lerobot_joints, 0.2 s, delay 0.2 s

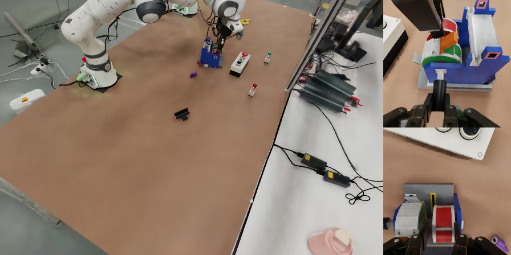R joints 14 54 44 -73 -30 106 40, 498 -34 115, -15 -5 -99, 31 -95 0, 40. L joints -62 23 17 -126 -87 160 107, 453 88 92, 16 -55 -82, -95 -30 2, 20. Camera 859 -1163 863, -24 55 -80, 88 47 6
{"right_j1.pos": 13.8, "right_j2.pos": 53.7, "right_j3.pos": 43.8, "right_j4.pos": -73.4, "right_j5.pos": -29.7, "right_j6.pos": 105.8, "right_j7.pos": 40.3, "right_grip.pos": 46, "left_j1.pos": -62.2, "left_j2.pos": 23.1, "left_j3.pos": 16.7, "left_j4.pos": -125.9, "left_j5.pos": -87.4, "left_j6.pos": 159.8, "left_j7.pos": 106.7, "left_grip.pos": 23}

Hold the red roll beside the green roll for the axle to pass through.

{"right_j1.pos": 13.8, "right_j2.pos": 53.7, "right_j3.pos": 43.8, "right_j4.pos": -73.4, "right_j5.pos": -29.7, "right_j6.pos": 105.8, "right_j7.pos": 40.3, "right_grip.pos": 46, "left_j1.pos": -62.4, "left_j2.pos": 23.9, "left_j3.pos": 16.7, "left_j4.pos": -125.1, "left_j5.pos": -87.1, "left_j6.pos": 159.9, "left_j7.pos": 106.2, "left_grip.pos": 0}
